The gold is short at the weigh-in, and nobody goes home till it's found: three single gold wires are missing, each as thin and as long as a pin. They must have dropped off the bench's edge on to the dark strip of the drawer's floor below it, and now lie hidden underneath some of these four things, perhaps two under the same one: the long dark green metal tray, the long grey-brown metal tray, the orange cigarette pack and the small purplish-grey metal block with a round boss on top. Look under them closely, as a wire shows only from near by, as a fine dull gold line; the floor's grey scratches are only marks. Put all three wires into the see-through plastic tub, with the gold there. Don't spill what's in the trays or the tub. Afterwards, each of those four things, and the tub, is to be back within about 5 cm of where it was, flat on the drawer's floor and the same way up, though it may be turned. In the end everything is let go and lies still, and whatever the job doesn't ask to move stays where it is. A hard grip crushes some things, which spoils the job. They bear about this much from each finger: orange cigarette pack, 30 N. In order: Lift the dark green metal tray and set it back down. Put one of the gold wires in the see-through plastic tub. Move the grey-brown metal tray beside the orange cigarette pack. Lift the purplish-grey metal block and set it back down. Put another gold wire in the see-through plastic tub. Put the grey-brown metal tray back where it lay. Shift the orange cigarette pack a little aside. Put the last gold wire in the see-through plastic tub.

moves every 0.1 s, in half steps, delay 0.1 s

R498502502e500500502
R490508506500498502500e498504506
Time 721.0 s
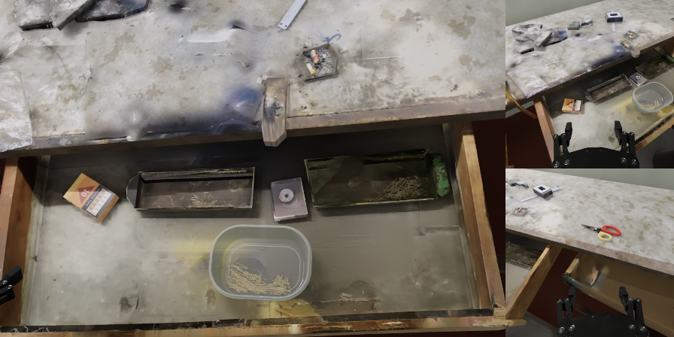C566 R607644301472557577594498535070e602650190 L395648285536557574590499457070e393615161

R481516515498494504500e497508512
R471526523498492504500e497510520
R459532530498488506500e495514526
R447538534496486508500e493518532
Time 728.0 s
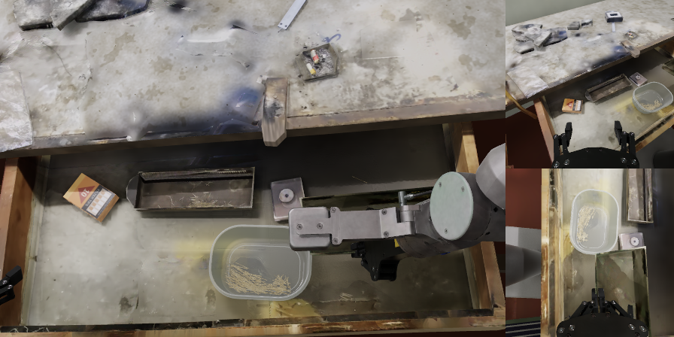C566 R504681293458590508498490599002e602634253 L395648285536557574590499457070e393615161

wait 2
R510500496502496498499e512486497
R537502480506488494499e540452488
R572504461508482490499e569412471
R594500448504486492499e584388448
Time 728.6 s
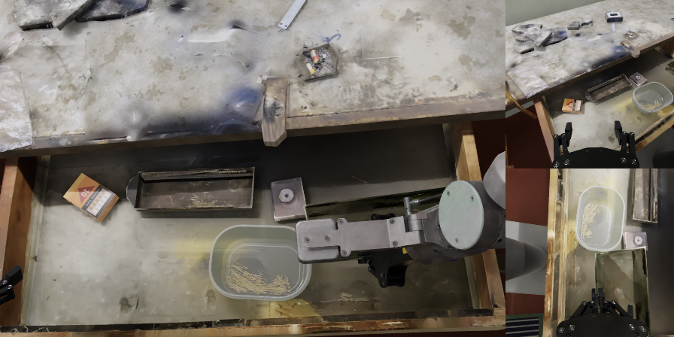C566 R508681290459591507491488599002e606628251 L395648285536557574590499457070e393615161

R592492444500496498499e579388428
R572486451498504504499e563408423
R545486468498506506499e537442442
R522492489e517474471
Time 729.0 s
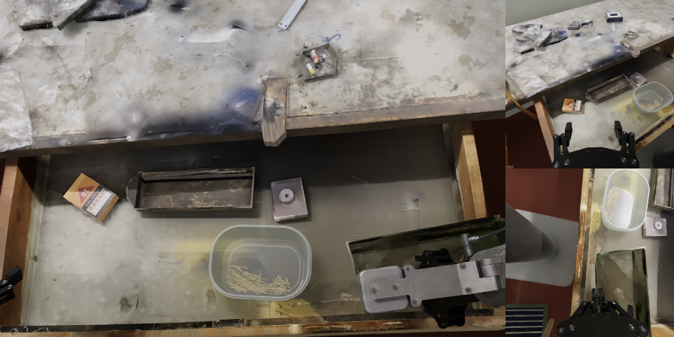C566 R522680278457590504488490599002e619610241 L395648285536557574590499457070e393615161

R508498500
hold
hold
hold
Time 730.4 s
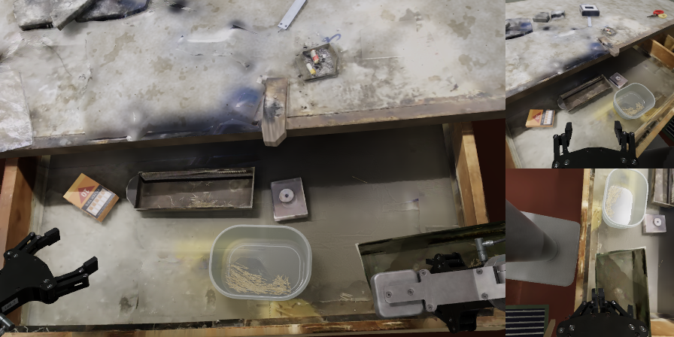C566 R524680277457590505489489599002e621607237 L416663292553557563581487444070e389632173

L613524529496530498500e482558581
L613518525498532504500e482550587
L607514521498532508500e484540589
L599512518499530512500e484530591
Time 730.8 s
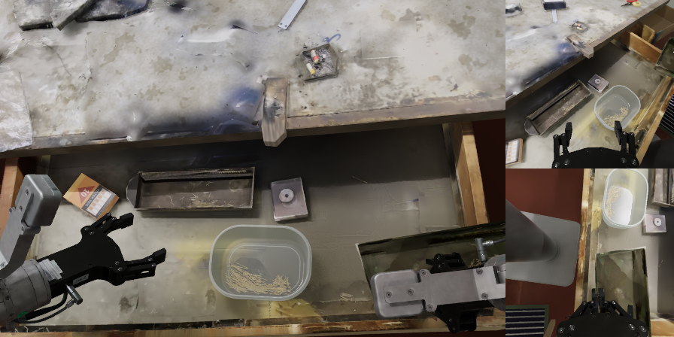C566 R524680277457590505489489599002e621607237 L437669297563560549569485429070e385643189

L589510514501530518500e484520591
L575510511503528520500e486510589
L560508509503524522500e488502583
L546510508503520524500e488496579
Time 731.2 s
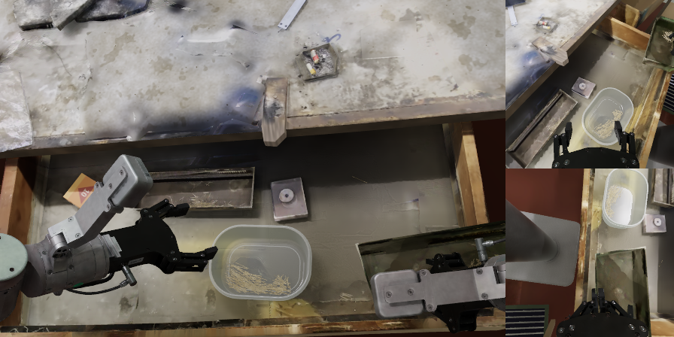C566 R524680277457590505489489599002e621607237 L453673300563569536556493417070e382647206

L534508508505518526500e489490571
L522506509505514524500e491484562
L512504507505512522500e490482552
L504504508505508520500e492482544
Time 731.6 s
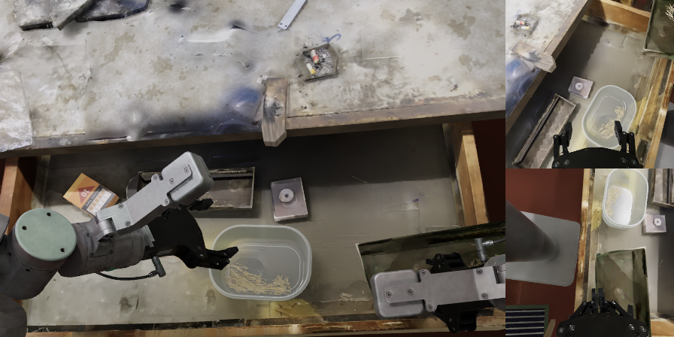C566 R524680277457590505489489599002e621607237 L458675301553578531547503412070e380645219

L502504506503506518500e494484534
L498502506503504514500e497488526
L500498504502504506500e499492514
Le498496504
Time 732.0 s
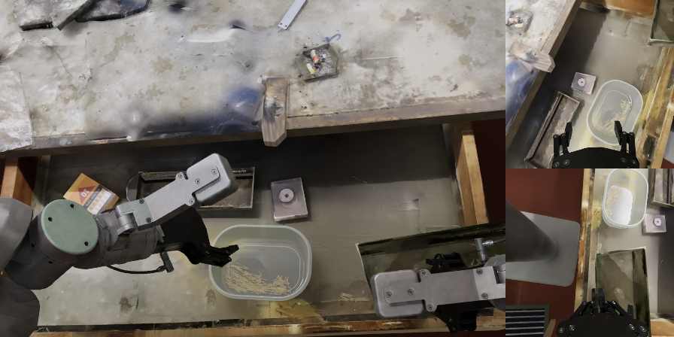C566 R524680277457590505489489599002e621607237 L458676302546583531543510410070e379642225

hold
hold
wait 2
L504504504e502504504
L513512511498500496500e511512512
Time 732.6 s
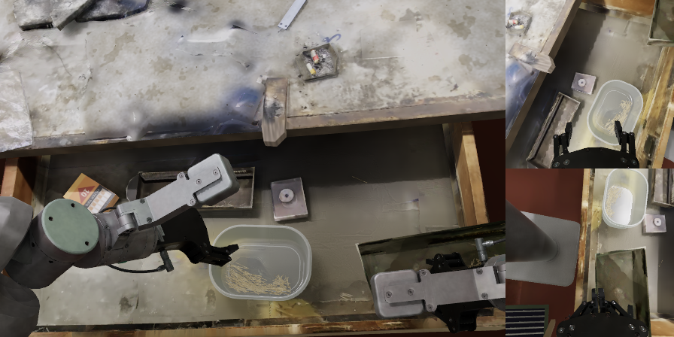C566 R524680277457590505489489599002e621607237 L458676302546583531542511410070e379642226

L527522523494500490500e521524525
L541532532489502486500e534534541
L562542539487508487500e545540556
L584548540485512487500e557540571
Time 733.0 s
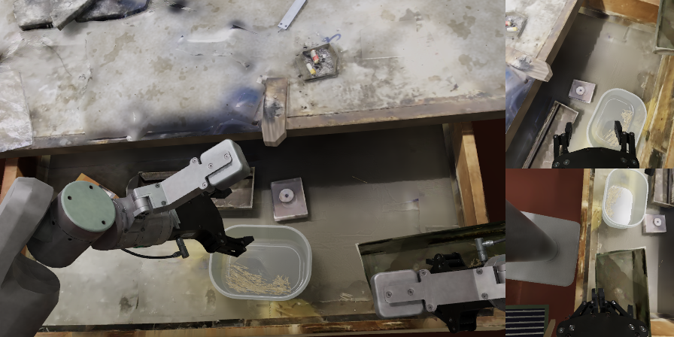C566 R524680277457590505489489599002e621607237 L465682307551582526541503409070e384647232

L602552537485518489500e568534585
L616554531486524495500e576524595
L623554526488528501500e585510602
L623552520492532508500e591492606
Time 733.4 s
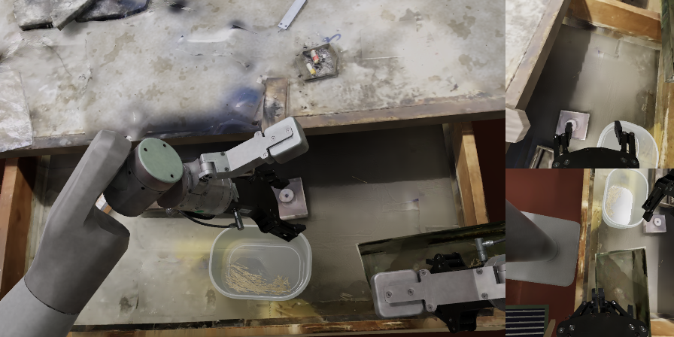C566 R524680277457590505489489599002e621607237 L485693313558581510528491405070e397652248

L611550519497534516500e593476604
L593544520501536522500e593462598
L571536525507534528500e590452588
L547528532511530532500e583446574
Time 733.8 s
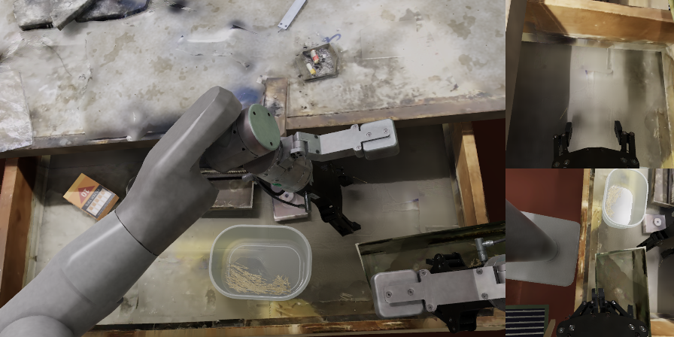C566 R524680277457590505489489599002e621607237 L505704317549587495506491401070e415648267

L530520537513524531500e575444561
L514512539513518527500e562450545
L504504534511514522500e545460530
L501500522507508514500e527474517
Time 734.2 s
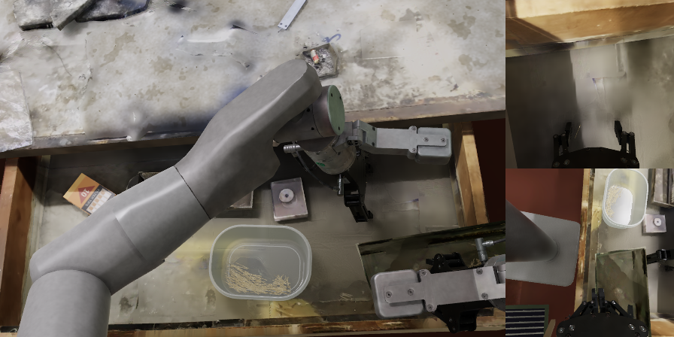C566 R524680277457590505489489599002e621607237 L510708323530595496491498400070e428639278

L500498510502502506500e512488507
hold
hold
hold
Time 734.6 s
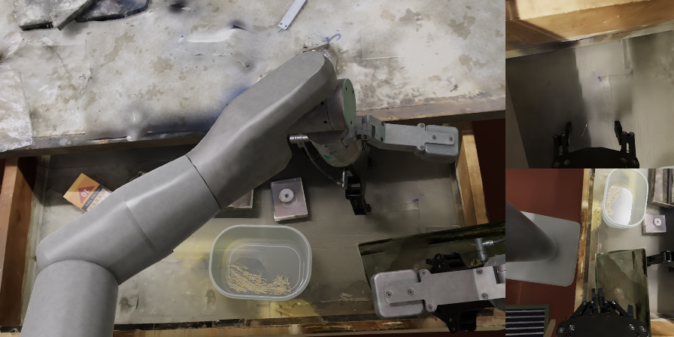C566 R524680277457590505489489599002e621607237 L510708325526597497489500401070e431636280

hold
L500502502500500500460
L498502504500500500460
L498502506500500500460
L498502506500502500477e496482508
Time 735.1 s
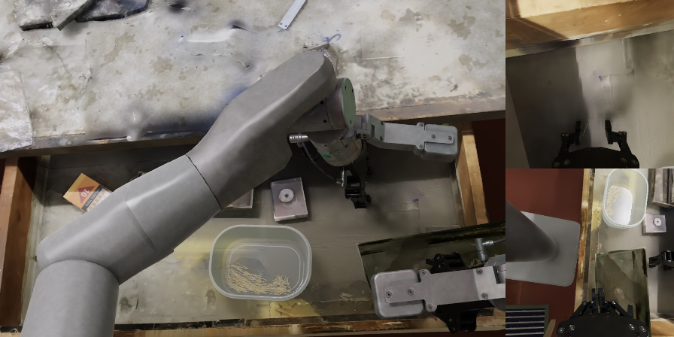C566 R524680277457590505489489599002e621607237 L510708326525597497489500401034e432636280

L498502506500502500488e496478510
L493502512
L492504510
L496504508
